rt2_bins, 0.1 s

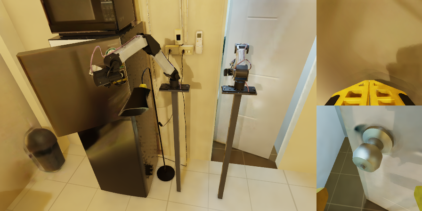R 603 -227 1088, 86 12 -49, 14 -99 0, 94. L -258 591 1439, 52 76 -38, 76 -21 61, 0. Camera -1170 -4 1919, 79 24 -56, 23 -97 -9

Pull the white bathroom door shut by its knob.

0 138 130 123 128 127 127 21 129 130 128 128 126 127 255
